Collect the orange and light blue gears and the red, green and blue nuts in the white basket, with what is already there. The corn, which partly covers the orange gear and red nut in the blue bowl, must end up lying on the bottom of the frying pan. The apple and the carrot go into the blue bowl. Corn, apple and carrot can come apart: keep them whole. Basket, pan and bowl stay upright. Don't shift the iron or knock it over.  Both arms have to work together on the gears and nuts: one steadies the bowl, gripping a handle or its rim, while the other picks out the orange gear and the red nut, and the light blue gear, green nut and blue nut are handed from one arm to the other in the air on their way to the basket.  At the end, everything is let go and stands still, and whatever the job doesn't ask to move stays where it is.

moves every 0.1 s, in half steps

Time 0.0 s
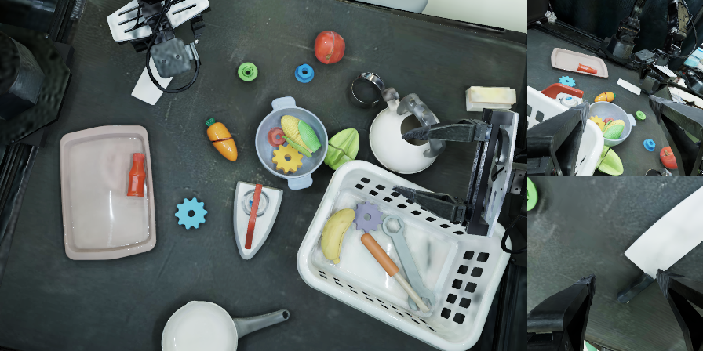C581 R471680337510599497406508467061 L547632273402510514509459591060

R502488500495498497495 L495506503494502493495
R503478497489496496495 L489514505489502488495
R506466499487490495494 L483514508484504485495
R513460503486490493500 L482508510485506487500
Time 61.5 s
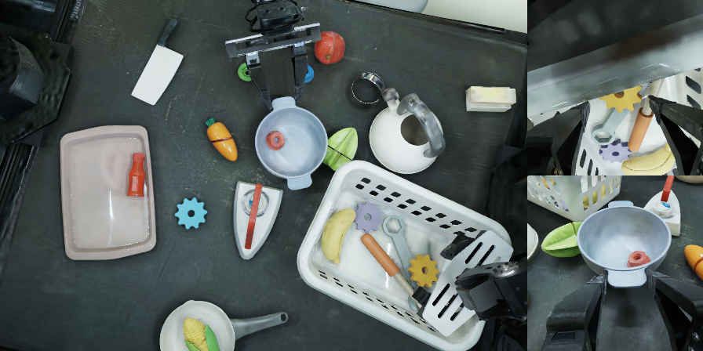C581 R517676306520535409402501479039 L575678239501600501434501425059

L490388502497508505500
L483396506496518509500
L476422513494530512500
L472442521494540512500
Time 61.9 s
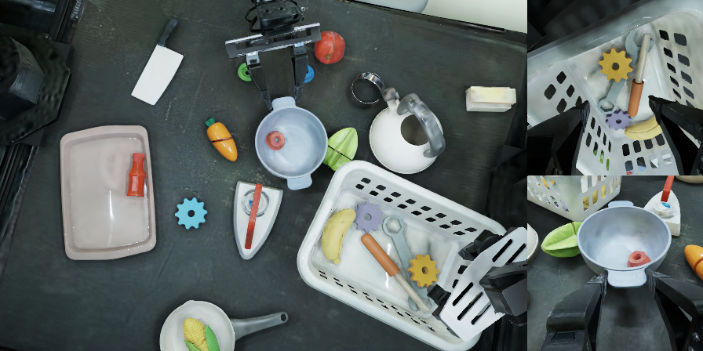C581 R517676306520535409402501479039 L574660240497600500425498434059

L466456524494544512500
L465460526496544509500
L463464527496544509500
L463466529495546507500
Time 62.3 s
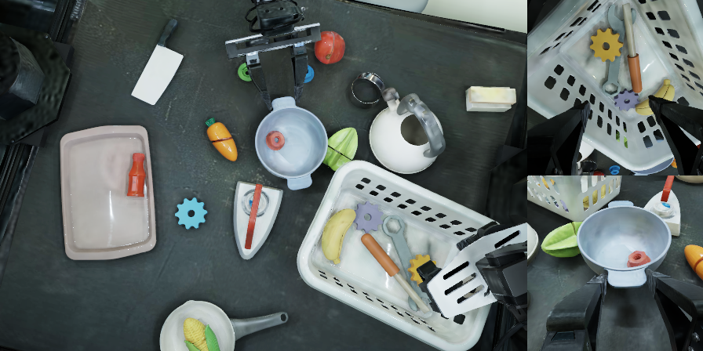C581 R517676306520535409402501479039 L569655244493600499410493456059

L461464527495546507500
L461464527495546507500
L461466529497546507500
L461468529497544507500
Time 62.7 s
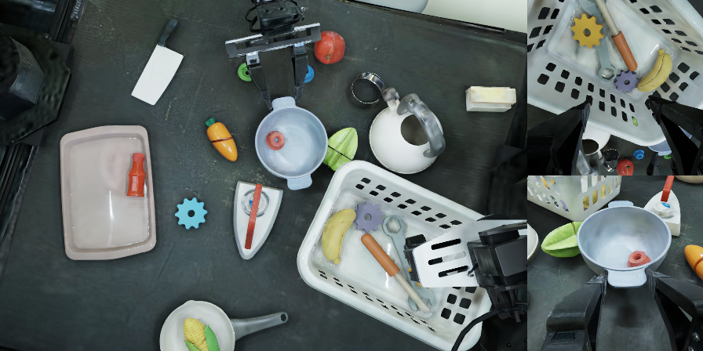C581 R517676306520535409402501479039 L565651248490600499403490480059

L459466530495546507500
L460464531495546507500
L460464533495546507500
L460466531495544507500
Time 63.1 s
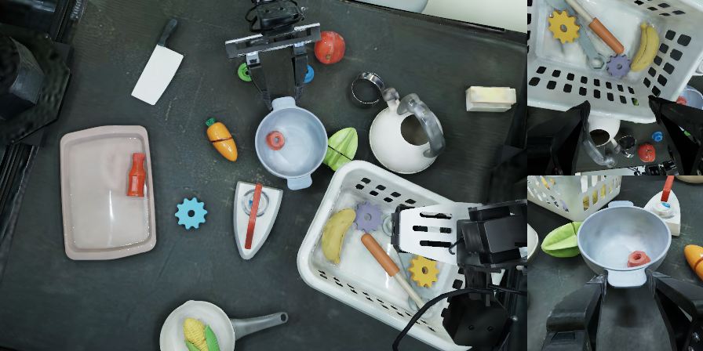C581 R517676306520535409402501479039 L559646253488599500401488508059

L460466531495544507500
L460464531495544507500
L458462534495546507500
L458462534495546507500
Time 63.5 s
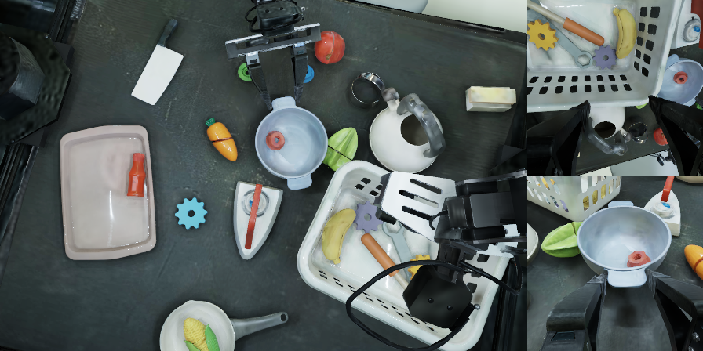C581 R517676306520535409402501479039 L552641259485599501409486538059

L459462536495544507500
L459462536496544509500
L459460536496546509500
L459462536496546509500
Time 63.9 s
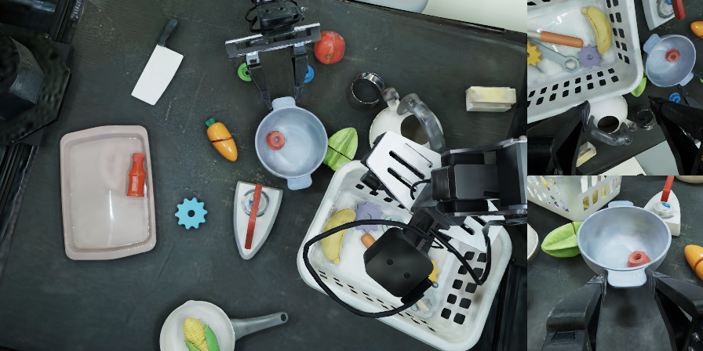C581 R517676306520535409402501479039 L546635264483599503423485562059

L459460536496544509500
L459460538494544512500
L471468527496528509500
L481478517499514506500
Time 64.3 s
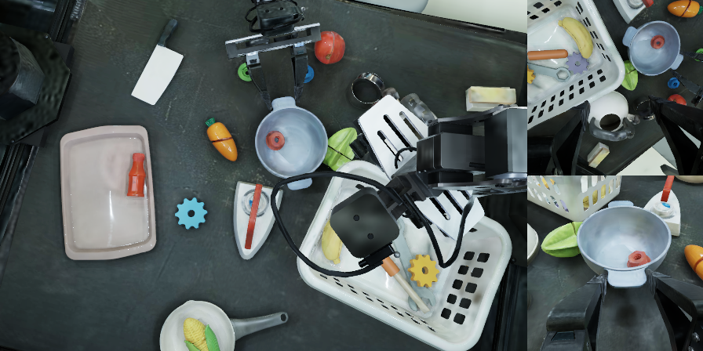C581 R517676306520535409402501479039 L541631269481598505439485577059

L489486507501504504500
L493488504
L492488502499502506500
L492488502
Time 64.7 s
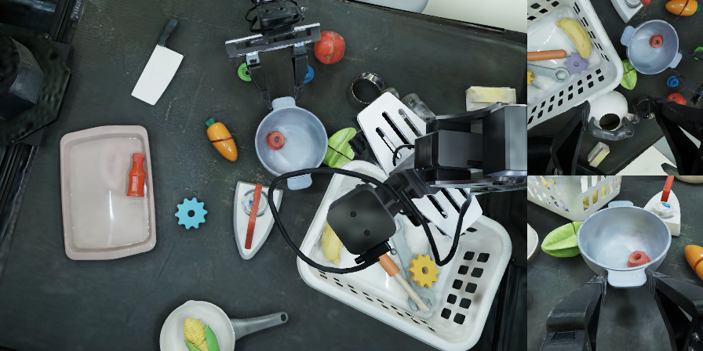C581 R517676306520535409402501479039 L541631269481598505439484578059

L492488502
L496492501
L498494500
L500496502
L500496502
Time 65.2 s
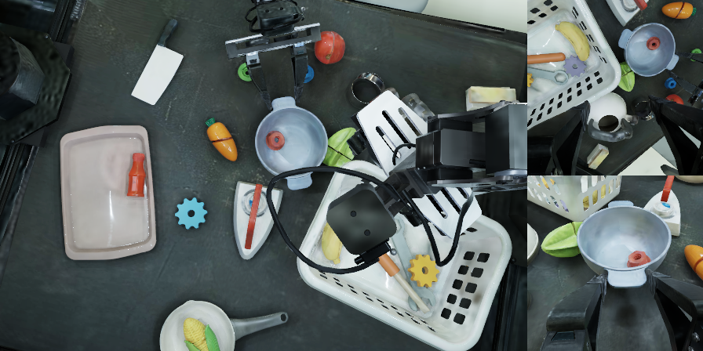C581 R517676306520535409402501479039 L540630269480598505440484578059

hold
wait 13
L497504503500502500500
L487514507500510500500
L476528513498524502500
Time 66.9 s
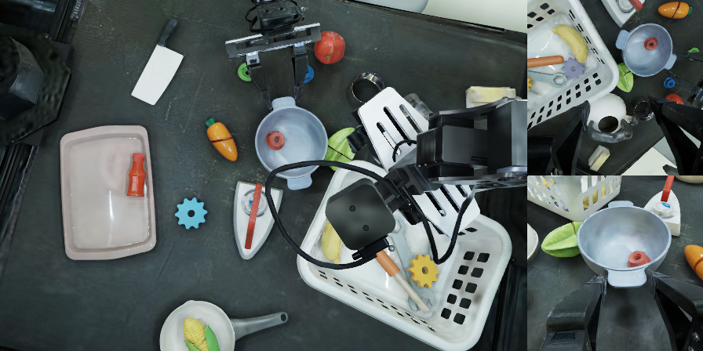C581 R517676306520535409402501479039 L539630270478597505444483581059

L464548522495536505500
L458564530495546505500
L451576538493554506500
L450586542491558506500
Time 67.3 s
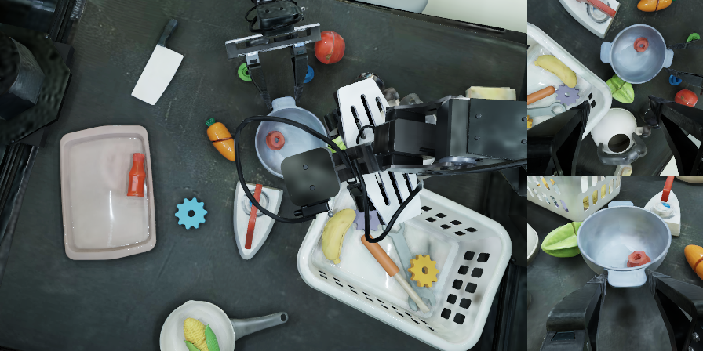C581 R517676306520535409402501479039 L530640275474596508472485595059

L451592546492562508500
L455596547490564510500
L459596546490560512500
L464592543490558512500
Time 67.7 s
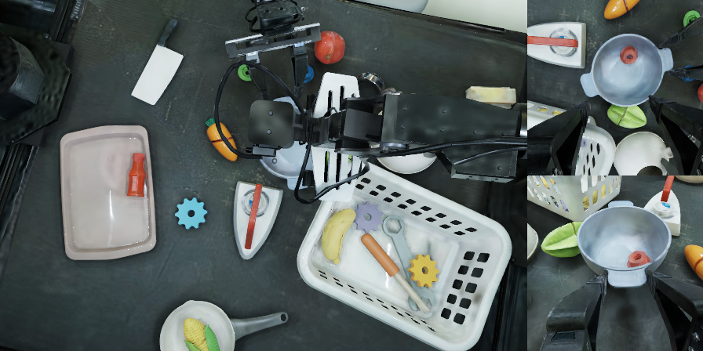C581 R517676306520535409402501479039 L521655283471595512513492599059

L472588541490554510500
L477580536490546508500
L483566533492538508500
L491554525495530505500
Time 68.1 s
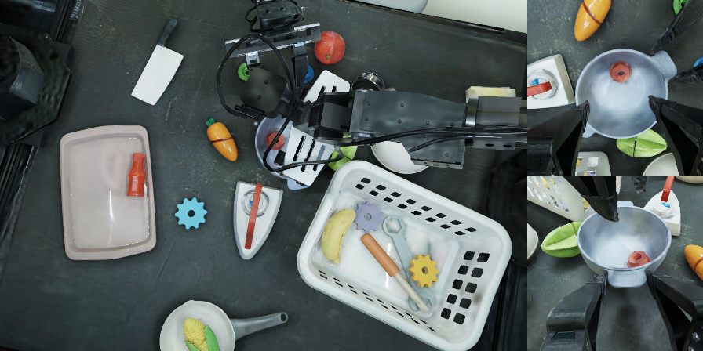C581 R517676306520535409402501479039 L516666289468594514539499592059

L497538513497518503500
L501522506500508500500
L502512502
L504508499
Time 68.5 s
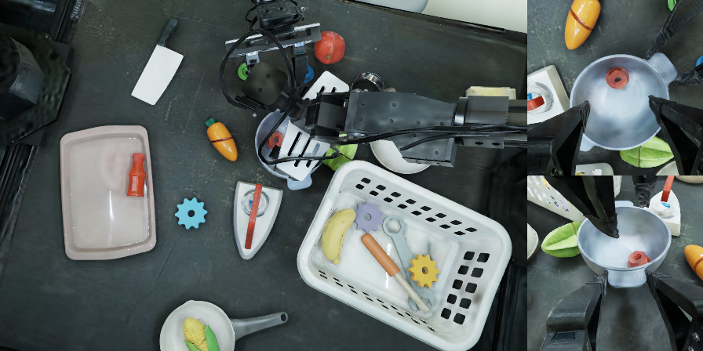C581 R517676306520535409402501479039 L515669292468593516547501588059

L504508499
L503508497
L503508497
L504506499
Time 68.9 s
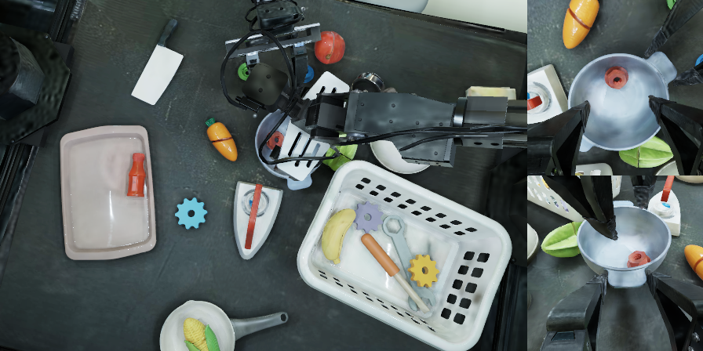C581 R517676306520535409402501479039 L516670292468593516547501588059

L502504500
hold
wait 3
L497524503500484498495
L493542506502472500495
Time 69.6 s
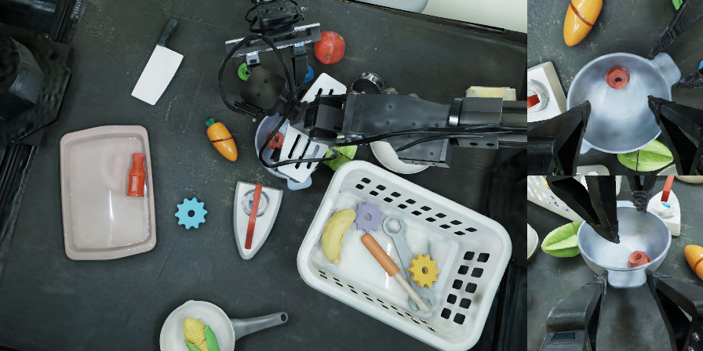C581 R517676306520535409402501479039 L515673291468594515541500591056

L495538507502478500494
L494532510500492500494
L492530508500498500494
L492528508500500500494
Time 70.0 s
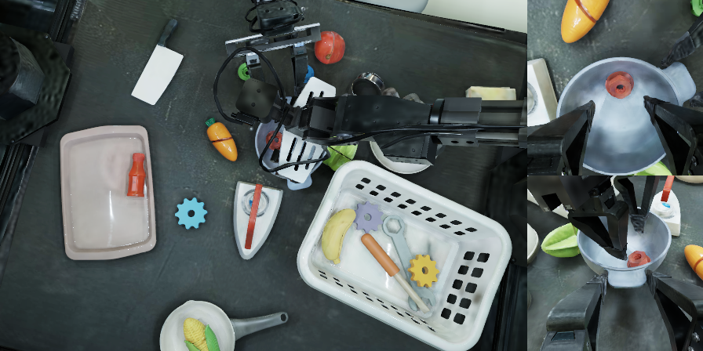C581 R517676306520535409402501479039 L514679292468594513535499594048

L490520508500500502494
L492516508
L492512508
L492512508
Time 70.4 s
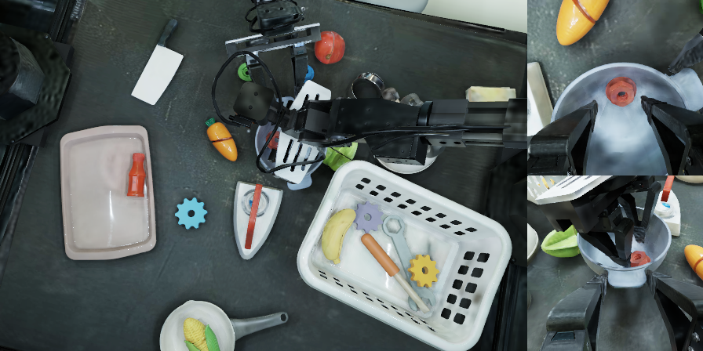C581 R517676306520535409402501479039 L513683292468594513535499594043

L492510508
L492510508
L492502508
L492496508
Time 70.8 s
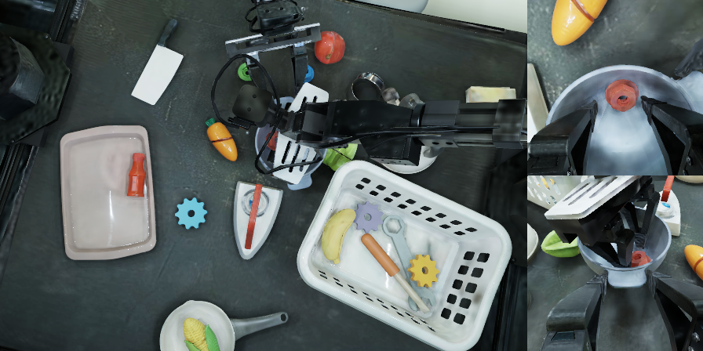C581 R517676306520535409402501479039 L513686292468594513535499594043

L493492508
L492492508
L493492506
L492492508
L493492508
L495494505
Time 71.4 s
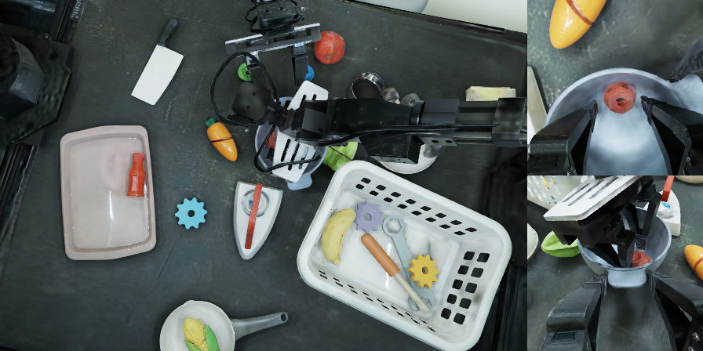C581 R517676306520535409402501479039 L513685293468594513535499594043

L496496501
L496496501
hold
hold
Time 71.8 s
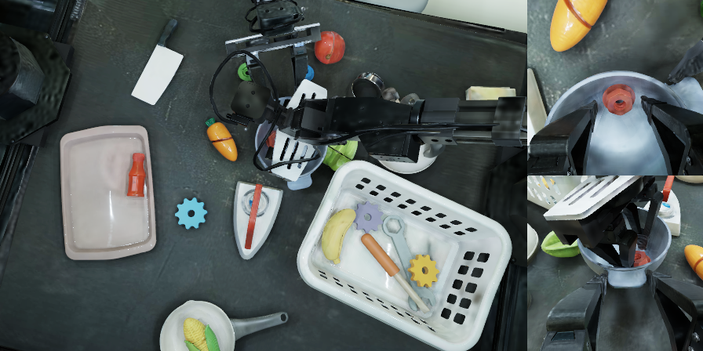C581 R517676306520535409402501479039 L512685293467594513535499594043

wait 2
L500498500500500500495
L502500500500500500495
L500500500500500500494
L502500500500500500494
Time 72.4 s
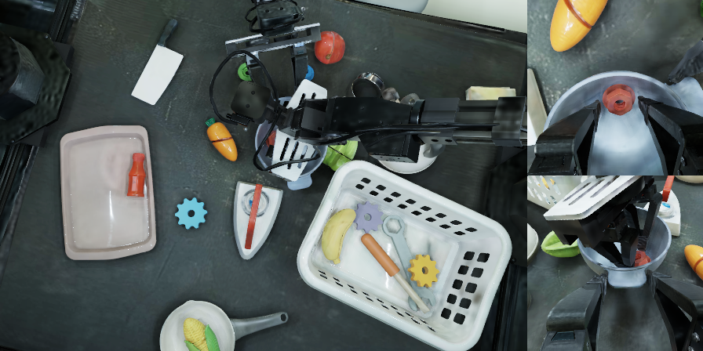C581 R517676306520535409402501479039 L512685293467594513535499594036

L502500500500500498494
L500498500500500500494
L500500500500500500494
L498498498500500500494
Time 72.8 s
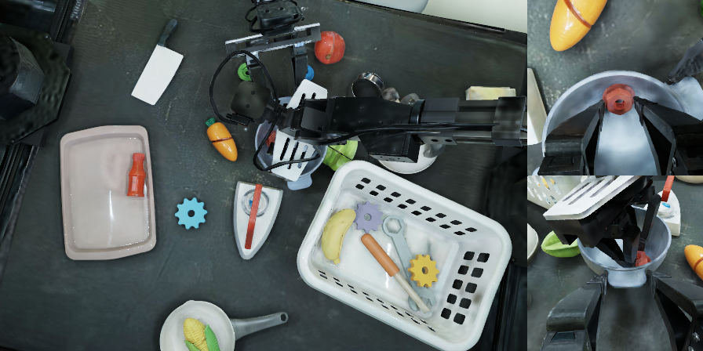C581 R517676306520535409402501479039 L512685293467594513535499594028

L498498500500500500494
L498498500500500500494
L502502498500500500495
L500500500500500500495
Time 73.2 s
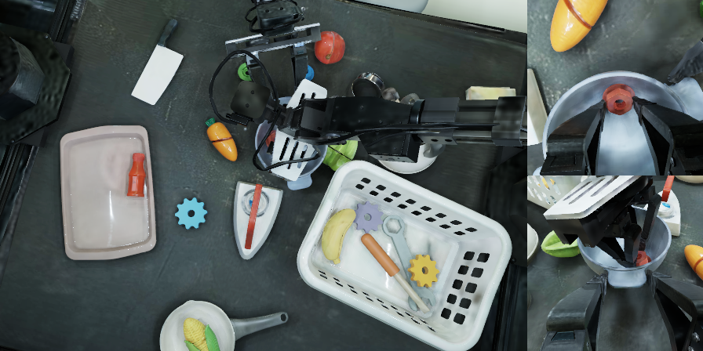C581 R517676306520535409402501479039 L512685293467594513535499594026

L511458493500500500507
L522412489
L531380481500496502500
L535374472500490500500
